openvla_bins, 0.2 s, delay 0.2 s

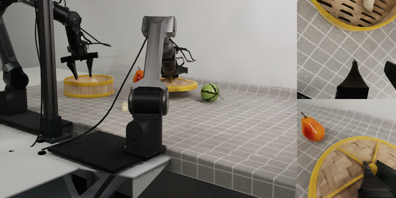R 96 -97 1569, 13 31 94, 99 3 -15, 15. L -257 -96 1469, 15 93 34, 99 -14 -3, 49. Camera 336, 0 -98 -22

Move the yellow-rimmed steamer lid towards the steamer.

109 131 119 128 121 127 0 128 128 128 128 128 128 126
